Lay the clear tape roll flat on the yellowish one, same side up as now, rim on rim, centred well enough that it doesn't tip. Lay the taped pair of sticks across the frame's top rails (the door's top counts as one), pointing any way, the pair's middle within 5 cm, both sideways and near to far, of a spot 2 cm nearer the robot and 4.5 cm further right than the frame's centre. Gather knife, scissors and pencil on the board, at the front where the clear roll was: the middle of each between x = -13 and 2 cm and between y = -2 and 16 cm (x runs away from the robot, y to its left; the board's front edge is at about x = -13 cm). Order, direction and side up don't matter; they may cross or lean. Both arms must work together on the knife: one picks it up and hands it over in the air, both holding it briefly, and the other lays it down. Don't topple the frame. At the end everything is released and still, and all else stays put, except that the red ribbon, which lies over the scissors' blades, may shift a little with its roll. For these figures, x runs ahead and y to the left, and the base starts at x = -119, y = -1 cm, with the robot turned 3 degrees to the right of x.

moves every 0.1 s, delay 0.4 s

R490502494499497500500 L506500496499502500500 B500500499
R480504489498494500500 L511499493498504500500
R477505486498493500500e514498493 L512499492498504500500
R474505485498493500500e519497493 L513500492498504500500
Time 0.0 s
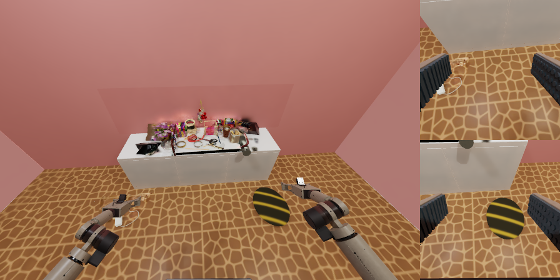C540 R612674366503568574600496499077e619638246 L394695356499567574600502499076e390642232 E500539

R467507480498490499500 L519500487496506500500
R459509475497488500500 L525499483495508501500
R457510474496488500500e511497496 L528498482496509501500
R456509474497487499500e515495500 L529499481495509500500
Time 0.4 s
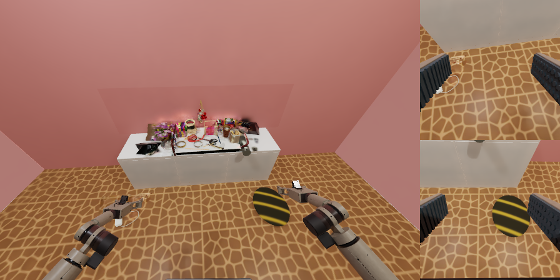C540 R604676361497570572600497508077e622638244 L399695353503569572600502494076e388642231 E500539

R457509474497487499500 L529499480495509501500
R457509474496488500500 L529498481495509501500
R456509474496487499500e504497507 L529499481495509501500
R456509474497487499500e507495511 L529499481495510501500
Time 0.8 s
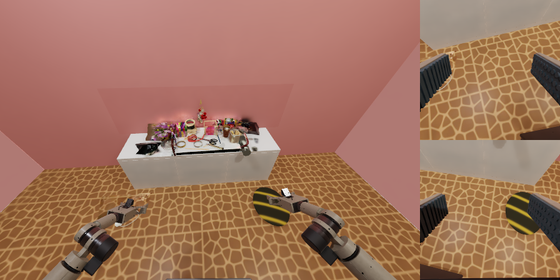C540 R586680351484573566596497526077e625637242 L410695345511574566598502482076e387642230 E500539

R458509475497488498500 L530499481495510501500
R457508474497488498500 L529498482496509502500
R456508474497487499500e497497515 L529498481495509502500
R457509474497487499500e498495521 L529498481495509502500
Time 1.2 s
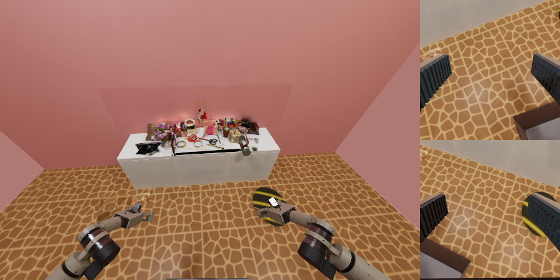C540 R566684339473577558589498545077e626636243 L423694336518580557595501468076e387642231 E500539

R459508476498488498500 L529498482496509502500
R456508474497488498500 L529498481496509502500
R456508474497487498500e484495522 L528498482496509502500
R457508475498487498500e485493526 L527499483496509502500
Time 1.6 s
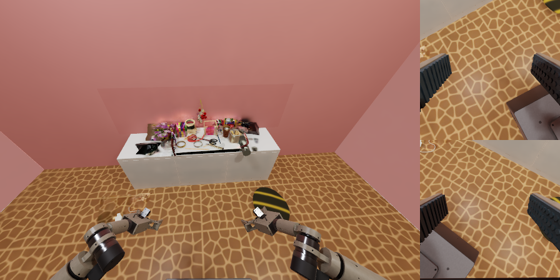C540 R547689327464581547579499561077e624635248 L436694327524585548589501454076e389642233 E500539

R461508478498488497500 L522498486497507502500
R462507478498489498500 L517498489497505502500
R471504483499492499500 L513499492498504501500
R480503488499495499500e491492519 L511499494499503501500
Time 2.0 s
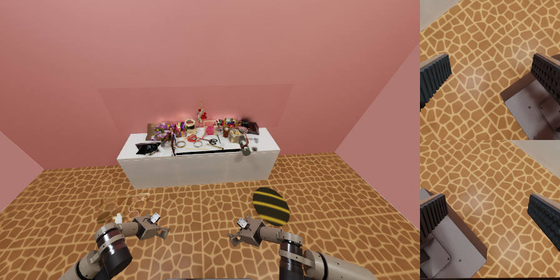C540 R528693315459584536566499576077e617634255 L449694319527589538582500442076e394642237 E500539

R481504489499495499500e492490522 L510500493499503501500
R483503491500494498500 L510499494499503501500
R490501495500497499500 L505500497e510500498
R497500499 Le506500496
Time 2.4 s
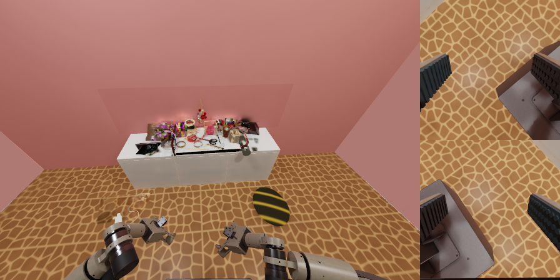C540 R515695307457586529555500583077e609633260 L456693315527590533577500437076e398642239 E500539

hold
hold
hold
B505499500
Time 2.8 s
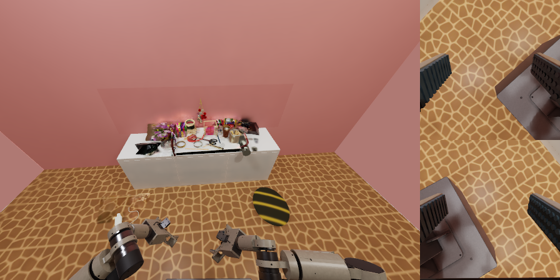C539 R505696303457587525550500586077e601629265 L456692313527591530574500433076e397641240 E500539

B510498500
B515497501
B518497501
B520496501
B520496501
B520496501
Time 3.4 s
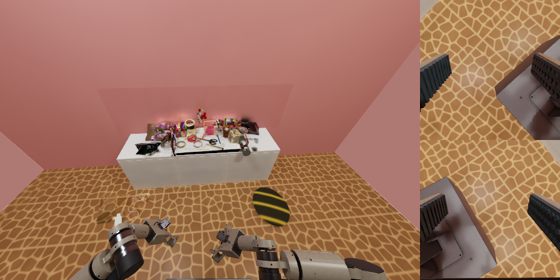C539 R504696301457587525549500587077e601630264 L455693310527591531575500434076e398642237 E500539

B519496501
B519496501
B519496501
B519496501
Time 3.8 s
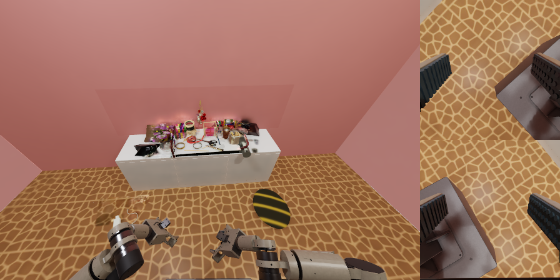C539 R505695302457587525550500587077e602629265 L456691312527591531575500434076e398641239 E500539

B520496501
B520496501
B520496501
B520496502
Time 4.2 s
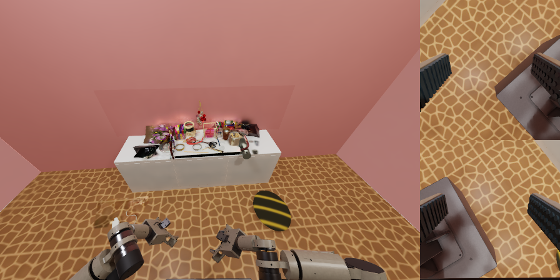C539 R506695303457587525549500587077e603629265 L457691312527591531575500434076e399641239 E500539

B519496502
B519496501
B519496501
B519496501
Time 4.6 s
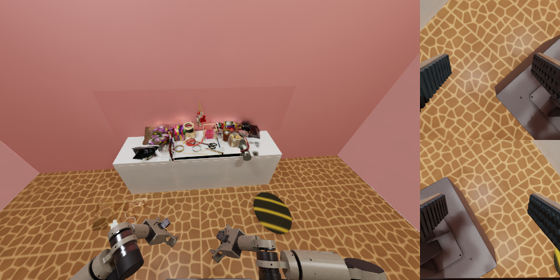C539 R505694303457587525550500587077e602628265 L456690313527591531575500434076e398640240 E500539

B520496501
B520496502
B520496502
B519496501
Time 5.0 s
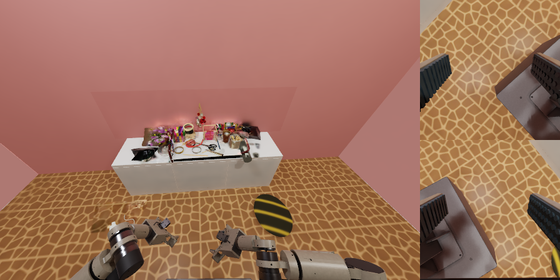C539 R504695303457587525550500587077e601628265 L455691312527591531575500434076e397640239 E500539

B519497501
B519497501
B519496502
B519496502
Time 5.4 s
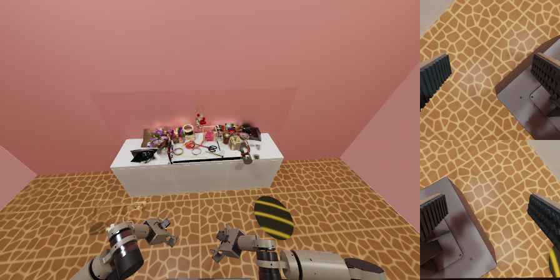C539 R509695303457587525550500586077e605629265 L459691313527591530574500433076e402641240 E500539

B520496501
B520496501
B520496501
B519496501
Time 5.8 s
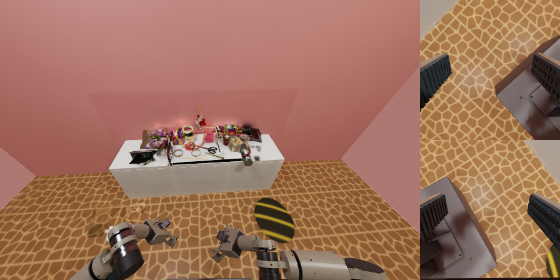C539 R511694306457587525549500587077e608628268 L462690315527591531575500434076e404640242 E500539

B519496502
B519496502
B519496501
B520496501
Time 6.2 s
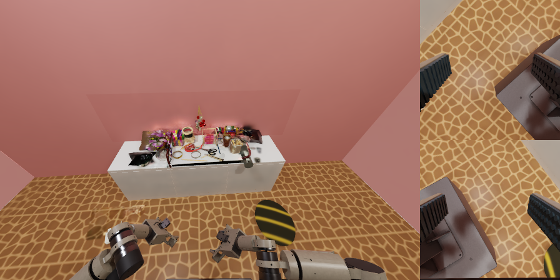C539 R505695302457587525550500587077e602629264 L456691312527591530575500433076e398641239 E500539

B520496501
B520496501
B520496501
B519496502
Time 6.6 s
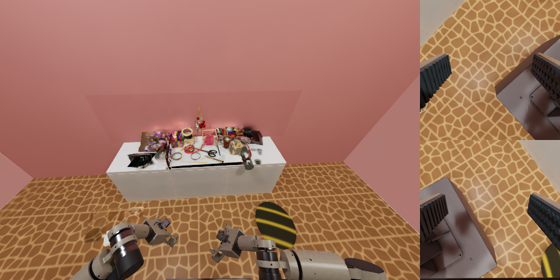C540 R504696302457587525550500587077e600630264 L454692311527591531575500434076e397641238 E500539

B519496502
B519496502
B519496501
B519496501
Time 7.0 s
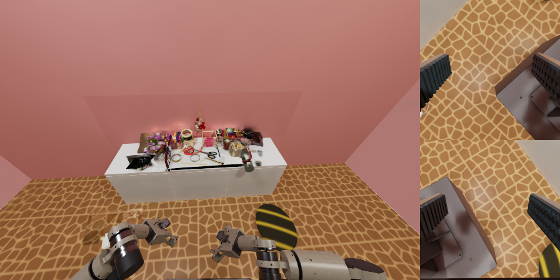C539 R507690305457587525550500587077e603624267 L458687315527591530575500433076e400636242 E500539

B520496501
B520496501
B520496502
B520496501
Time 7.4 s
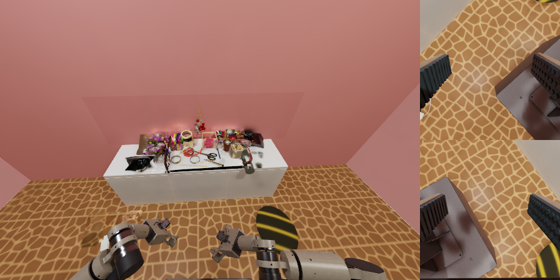C539 R508696304457587525549500587077e605630267 L459693314527591531575500434076e402642240 E500539

B519496501
B519497502
B519497501
B519496501
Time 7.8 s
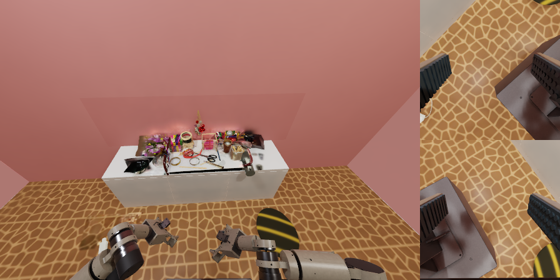C539 R503693302457587525550500587077e599627264 L453690312527591530575500433076e396639239 E500539

B519496501
B519496502
B520496502
B520496501
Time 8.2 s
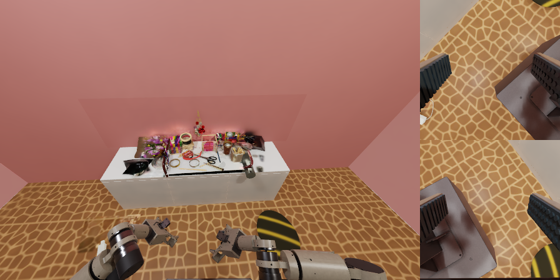C540 R508696302457587525550500587077e604630264 L458693312527591530575500433076e400642239 E500539

B520496501
B520496501
B519496502
B519496502
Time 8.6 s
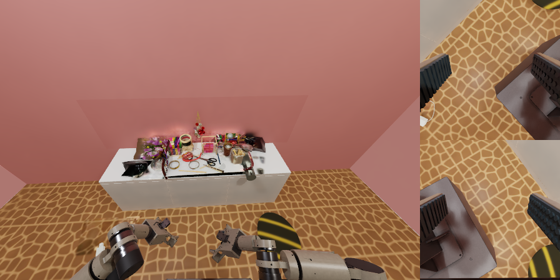C539 R504694304457587525551500586077e600627265 L455690314527591530574500433076e397639242 E500539

B519496501
B519496501
B519496501
B520496501
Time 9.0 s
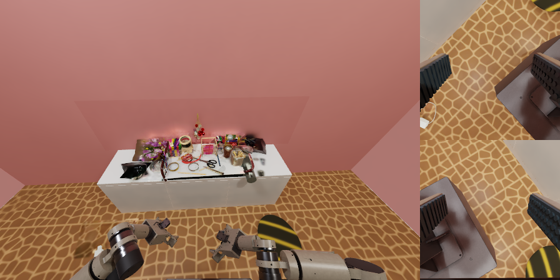C539 R508697301457587525549500587077e605630265 L459693311527591531575500434076e402642237 E500539

B520496501
B520496501
B519496502
B519496502
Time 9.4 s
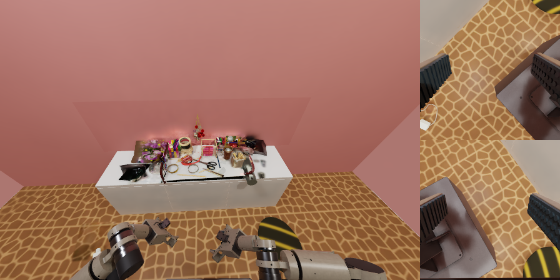C540 R512698303457587525550500586077e608632265 L463694313527591530574500433076e405644241 E500539

B519496501
B519496501
B520496501
B520496501
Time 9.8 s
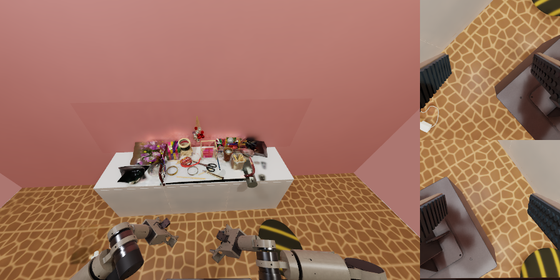C539 R506697303457587525551500586077e602630265 L456693313527591530574500433076e398642241 E500539

B520496502
B520496502
B519496502
B519496501
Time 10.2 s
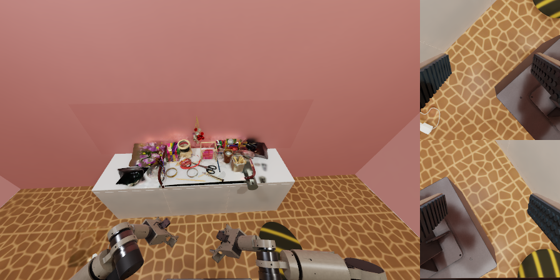C539 R507696304457587525549500587077e604629267 L458692313527591531575500434076e401641240 E500539

B519496501
B519496501
B519496501
B519496502
